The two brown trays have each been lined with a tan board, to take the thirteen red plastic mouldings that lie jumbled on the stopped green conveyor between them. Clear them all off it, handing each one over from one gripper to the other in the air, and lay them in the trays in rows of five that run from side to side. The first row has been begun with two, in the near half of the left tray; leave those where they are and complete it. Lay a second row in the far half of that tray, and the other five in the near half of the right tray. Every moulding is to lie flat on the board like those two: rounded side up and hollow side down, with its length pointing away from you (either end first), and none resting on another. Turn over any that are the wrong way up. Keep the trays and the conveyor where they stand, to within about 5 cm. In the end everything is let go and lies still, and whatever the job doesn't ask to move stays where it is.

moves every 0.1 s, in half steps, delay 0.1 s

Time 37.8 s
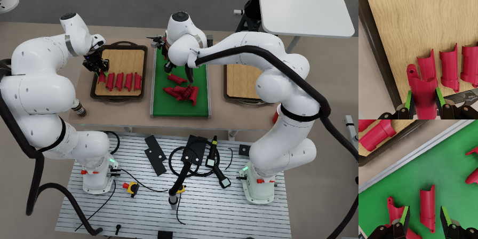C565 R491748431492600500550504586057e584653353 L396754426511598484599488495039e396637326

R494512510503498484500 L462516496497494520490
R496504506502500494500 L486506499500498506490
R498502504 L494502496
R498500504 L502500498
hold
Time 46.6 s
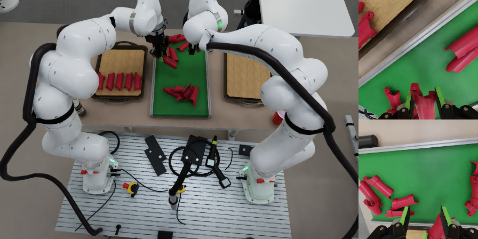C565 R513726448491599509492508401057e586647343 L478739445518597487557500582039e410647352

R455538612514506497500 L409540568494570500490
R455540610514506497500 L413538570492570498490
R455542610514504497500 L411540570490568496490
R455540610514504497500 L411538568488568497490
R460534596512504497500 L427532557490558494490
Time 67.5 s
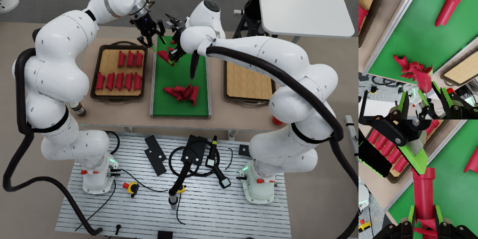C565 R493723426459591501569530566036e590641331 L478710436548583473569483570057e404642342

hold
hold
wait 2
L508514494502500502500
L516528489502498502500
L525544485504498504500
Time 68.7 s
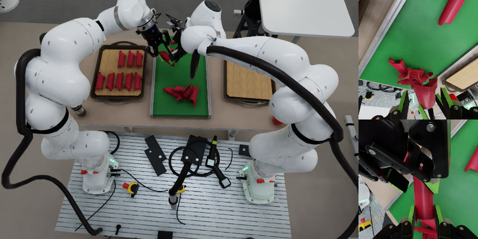C565 R493723426459591501568530566036e590641330 L485722432547585475569483571057e406641340

L506506500502498500460
L502500500502498500460
L500500498500500500460
L502500498500500500460
L500500498498502500461
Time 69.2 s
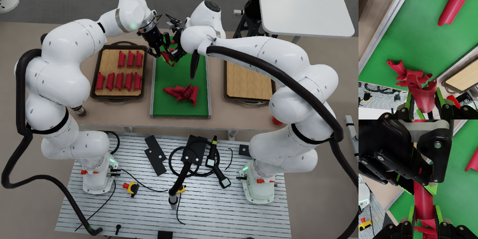C565 R493723425459591501568530566036e590641330 L485723432547585476568482571039e406641340

L500500498498502500461
R502500502502500500521 L500500498498502500461
R500500502502500500521
R504492500502500500521 L486502501
R508486498500500500514 L472502509
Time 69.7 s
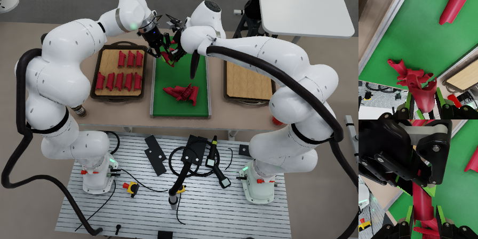C565 R493723426459591501568530566047e590641330 L485723431547585475569483571039e406641341

R514472495498500500506 L451510520502504502490
R516464495 L441516523502510504490
R514476505500504498500 L418530536502520508490
R509494514502508496500 L400540547502528510490
R503524530504514490500 L382548555502532510490
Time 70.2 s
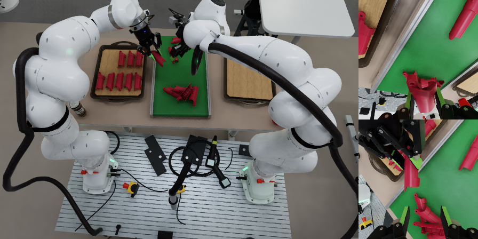C565 R497717427460592503570529565057e590640328 L470728437540587472577485563039e403643345

R500538542505516488500 L382548555500534510490
R495556556507522486500 L382548553498536510490
R495566564509526486500 L382548555498536510490
R491576570511528483500 L382550555496536508490
R491580572513530483500 L382548553496536508490
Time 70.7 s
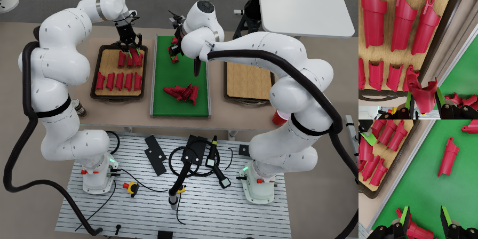C565 R498730440473595515584516552057e591644341 L438741450522590461593493535039e398651361

R493574570513530483500 L382548555492536506490
R493568564513526485500 L382548557492534506490
R492552552512520489500 L398542551492530504490
R494544542510518492500 L414534544494526504490
R495526526508512496500 L443520529496518502490
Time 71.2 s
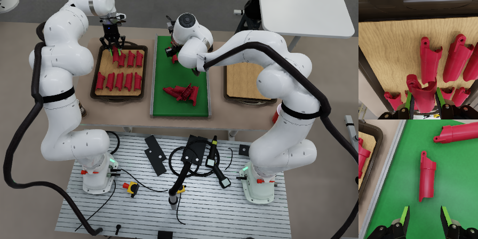C565 R497748456489595529595501532057e587654356 L409754462504587451600499506039e394665378

R497516516506506498500 L463512520496512502490
R498504506 L488504511
L496500506
R496502498 L502500504
hold
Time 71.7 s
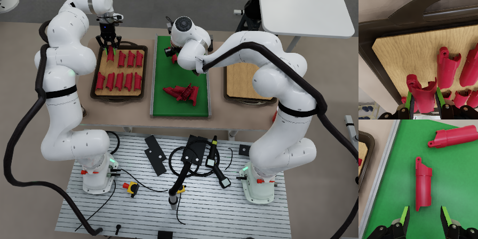C565 R496750459492594533596499528057e585656359 L403756465499586449600500498039e393671383

hold
hold
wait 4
R500514502 L500514500502500498490
R498528506498502500500 L500524500502498496490
R496544510 L500538498
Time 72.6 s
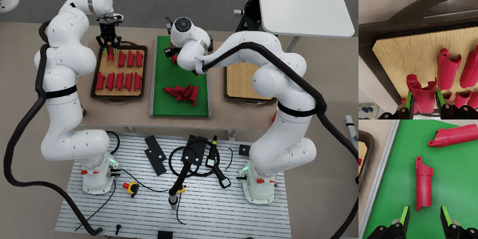C565 R496752459492594533596499528057e585657359 L403757465499586450600500498039e393671383

R495548512498500502500 L498542498500500496490
R496540508 L500540500
R496532506 L500532500
R498516506 L500518502
R498510502 L500510502
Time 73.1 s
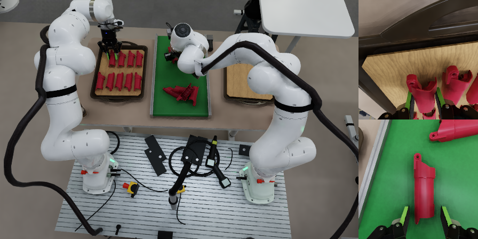C565 R495763461491595531596500528057e583662364 L403766465501587450600498499039e392673383

R500504502502500502460 L500506502
R500500500502500502460
R500500500500500500460 L498500500500500500514
R502498500500500500460 L498500500500500500507
R502498498500500500464 L498500500500500500507
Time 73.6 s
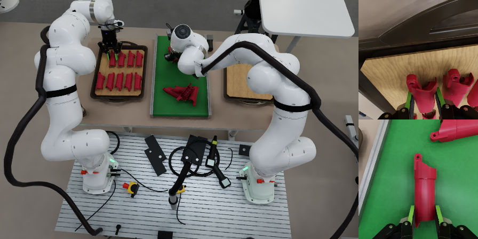C565 R495764461491594532596500528036e583662365 L403767465501587450600498499039e392673384

R500500498500500500464
R502492498500500500464 L500486500
R502484498 L500472500
R502468496 L506450496500498500511
R504458494 L512440493500494500511
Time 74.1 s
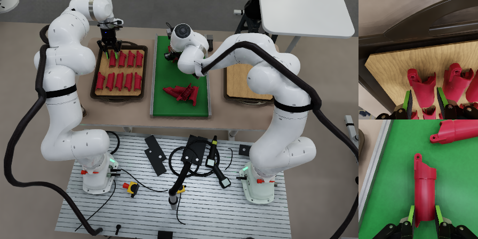C565 R495761461491594533596500527036e583661364 L403763465501587450600498499047e392671382

R503450488496494498490 L541436482502480502509
R503452482496488498490 L565434473504470504500
R501450468492478498490 L592432460504460504500
R502446458492468498490 L602430457504452504500
R504442446490460498490 L610434453502448502500
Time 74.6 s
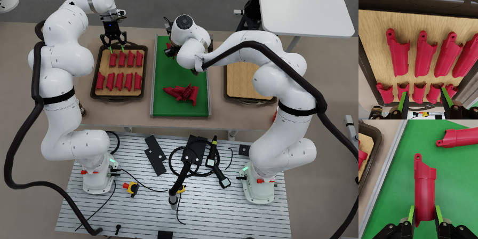C565 R495749457488595529592500539036e586656359 L418746460511588454597500524057e395661374

R503442444490456500490 L610438453500448504500
R503448440488454501490 L614440453498448502500
R503450442490452502490 L612438455496448500500
R501452440492452504490 L610438455494448500500
R501454442494454506490e508472452 L610438455492448500500
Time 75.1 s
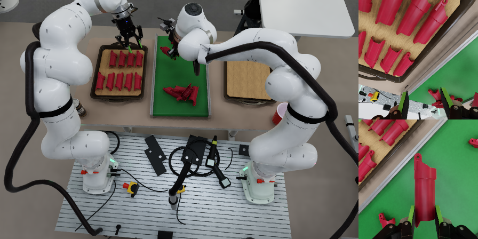C565 R495735443479597514568504573036e592649350 L447728448529588463575503566057e401649358

R504458446494458506490e502474452 L612440455492448498500
R502460450494460506490 L608440455490450496500
R502470460496468506490 L588450462490458496500
R503476470498476506490 L575458469490466496500
R501486480500484504490 L547476482494476496500
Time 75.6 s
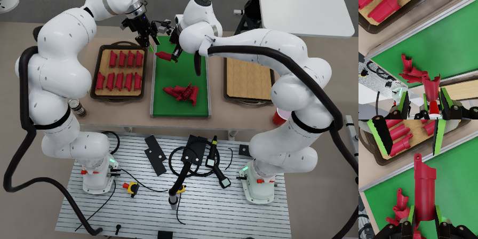C565 R495725431471596502539510591036e593644341 L473713438545585471541509591057e404643346

R501490484498490502490 L529484487496486498500
R502496494 L510494494498494500500
L506498498
hold
hold
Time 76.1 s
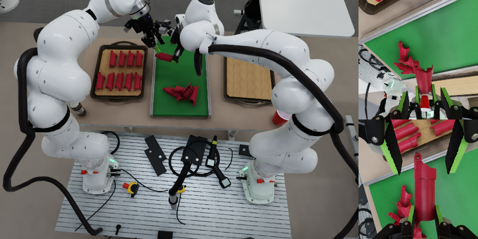C565 R495723429469595500534511594036e593643339 L479710436548583473533511594057e405642343

hold
hold
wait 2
L508514496
L516528491
L525546485502502498500
